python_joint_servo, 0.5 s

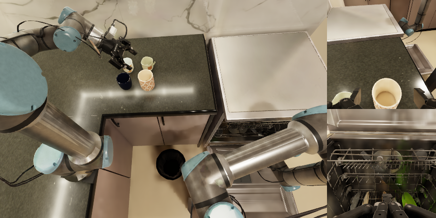R joints 29 -10 98 -191 -56 -67, 583 -581 521, 56 20 -81, -35 94 0, 1. L joints -73 -93 -117 -76 48 -67, 502 205 1045, 11 -69 -72, -99 -16 0, 88. Camera 33 -155 1662, 40 21 -89, 33 -94 -7
right.servo_j([0.500, -0.171, 1.710, -3.341, -0.977, -1.177])
right.gripper.move(0.001)
left.servo_j([-1.280, -1.624, -2.035, -1.333, 0.838, -1.161])
left.gripper.move(0.088)

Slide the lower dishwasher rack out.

right.servo_j([0.471, 0.059, 1.516, -3.359, -0.971, -1.210])
right.gripper.move(0.000)
